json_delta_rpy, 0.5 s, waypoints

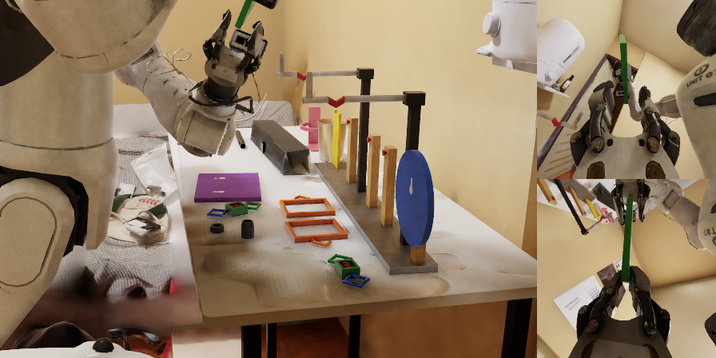R 322 -98 484, -2 90 -44, -89 18 42, 11. L 284 15 373, 26 -45 85, -91 18 37, 41. Camera 215 -1115 445, 10 95 -29, 99 -10 0

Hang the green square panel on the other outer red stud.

{"right": {"position": {"x": -10.9, "y": 7.4, "z": 3.6}, "rotation": {"roll": -1.5, "pitch": -2.0, "yaw": 1.3}, "grip": 0.00}, "left": {"position": {"x": 0.2, "y": 0.3, "z": -0.1}, "rotation": {"roll": 0.0, "pitch": 0.0, "yaw": 0.1}, "grip": 0.33}}
